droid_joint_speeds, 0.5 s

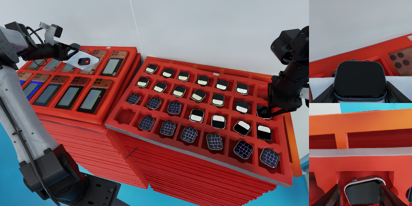R joints 18 123 83 -49 0 113, 373 -188 -4, 1 1 -100, -100 9 -1, 43. L joints 45 136 102 -14 51 41, 494 619 89, 85 -25 -47, -29 -96 -1, 49. Camera -19 30 465, 57 27 -77, 27 -95 -14

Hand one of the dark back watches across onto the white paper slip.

[0.00, 0.00, 0.00, 0.00, 0.00, 0.00, 0.55, 0.00, 0.00, -0.01, 0.01, -0.01, 0.00, 0.61]
